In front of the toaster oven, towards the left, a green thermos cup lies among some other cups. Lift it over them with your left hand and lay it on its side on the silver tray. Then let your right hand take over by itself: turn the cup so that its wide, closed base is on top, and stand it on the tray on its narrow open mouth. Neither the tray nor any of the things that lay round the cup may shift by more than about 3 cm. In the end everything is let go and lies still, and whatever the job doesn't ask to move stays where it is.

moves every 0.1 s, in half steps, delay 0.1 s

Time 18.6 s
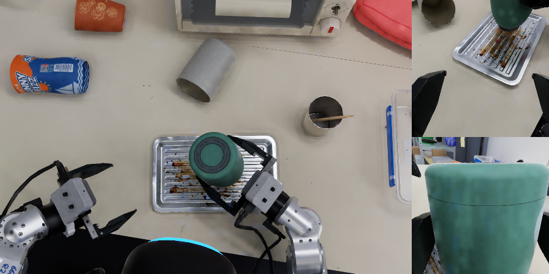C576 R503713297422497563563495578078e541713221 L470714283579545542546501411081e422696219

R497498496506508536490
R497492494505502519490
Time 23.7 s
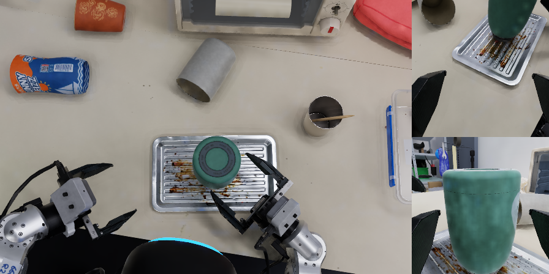C576 R512715289428478566567505574081e539713213 L470714283579545542546501411081e422696219

R567494477
R560496486
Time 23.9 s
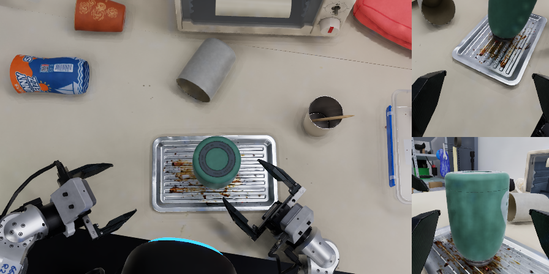C576 R516714287428478566566504575081e541712212 L470714283579545542546501411081e422696219

R553500489
R534502494
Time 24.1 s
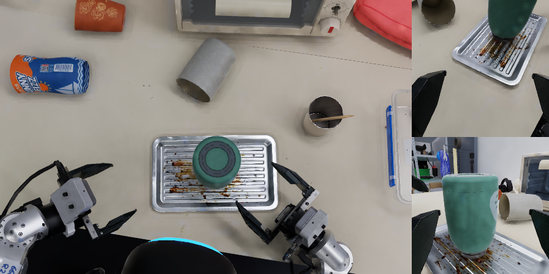C576 R521713286428477565566504575081e543711211 L470714283579545542546501411081e422696219

R520504497
R510504498
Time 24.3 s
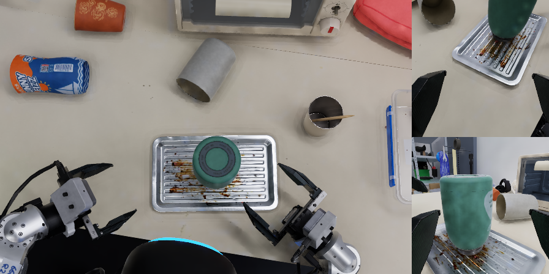C576 R523713286428477565566505575081e544711211 L470714283579545542546501411081e422696219

R508504499
R508506499
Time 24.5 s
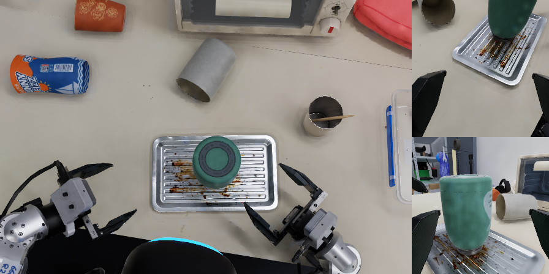C576 R523713286428477565566505575081e544711211 L470714283579545542546501411081e422696219

R508504499
R508506499
R508506499
R508506499
R508504499
R508504499
R506504499
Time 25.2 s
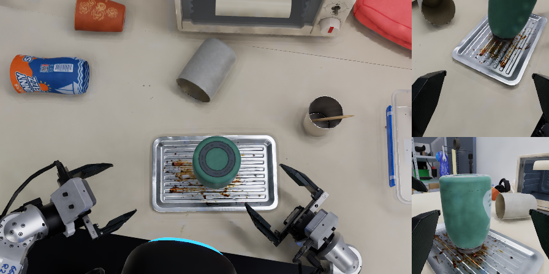C576 R523713286428477566567505574081e544711211 L470714283579545542546501411081e422696219

R504504499
R504504501
R504504499
R504504499
R504502499
R504502499
R504502499
R504502499
R504502499
hold
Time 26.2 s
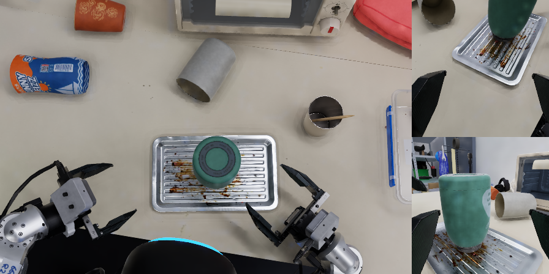C576 R524713285428477566567505574081e544711211 L470714283579545542546501411081e422696219

hold
hold
